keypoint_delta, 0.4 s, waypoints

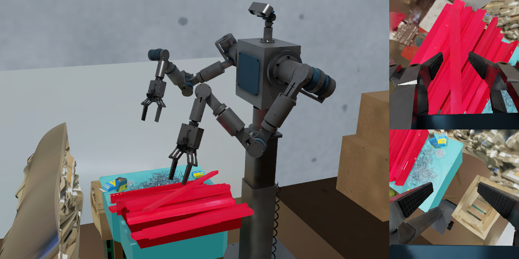R -229 702 2035, -21 88 -43, -73 15 66, 93. L -65 739 1461, -28 90 -34, -77 0 63, 58. Camera 908, 0 34 94, 100 0 0

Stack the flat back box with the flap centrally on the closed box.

R437549380467474474485489487 L500500500496500503503500497
